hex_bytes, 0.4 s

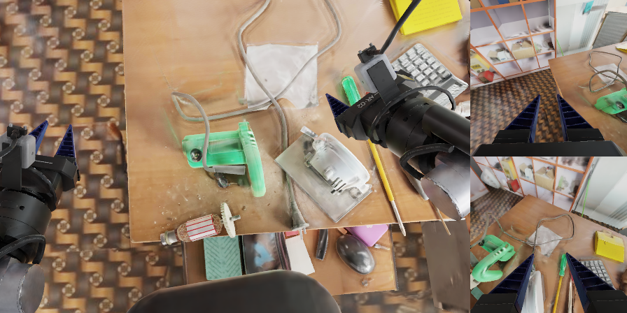R 182 801 259, -43 65 62, 80 -4 60, 66. L -291 809 188, 11 45 89, 99 7 -16, 38. Camera 1012, 0 99 17, 100 0 0

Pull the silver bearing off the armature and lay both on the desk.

78F5647E392C72A6555C36A78AC72871594893DA1C
